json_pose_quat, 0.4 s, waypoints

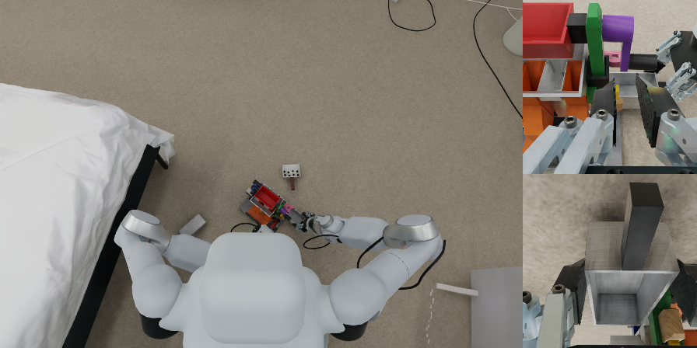R 348 -180 32, 31 39 -87, -78 63 1, 56. L 301 -73 190, 68 -56 -48, -63 -77 0, 18. Camera 43 -14 1495, 34 0 -94, 1 -100 0
{"right": {"position": [0.348, -0.180, 0.032], "rotation": [0.232, -0.414, 0.873, 0.114], "gripper": 0.056}, "left": {"position": [0.301, -0.073, 0.190], "rotation": [0.173, 0.809, -0.288, 0.481], "gripper": 0.018}}

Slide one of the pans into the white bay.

{"right": {"position": [0.359, -0.166, 0.032], "rotation": [0.232, -0.419, 0.870, 0.116], "gripper": 0.043}, "left": {"position": [0.301, -0.073, 0.189], "gripper": 0.019}}
